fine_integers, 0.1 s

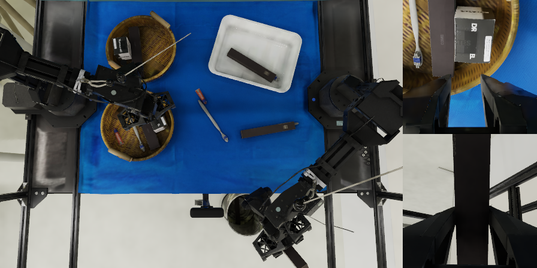R -449 -225 158, -51 -30 -81, 53 -85 -1, 27. L -84 158 138, 1 2 -100, 45 -90 -1, 25. Camera -235 11 958, 12 -1 -99, 0 -100 1
-44883,-22502,15813,27321,7892,-9001,2659,-8370,15768,13833,-30458,-7161,-199,2534

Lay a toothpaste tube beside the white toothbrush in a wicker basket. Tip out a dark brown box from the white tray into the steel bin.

-44540,-22304,15167,26696,7421,-10291,0,-8066,12323,13571,-30427,-7573,-29,2620
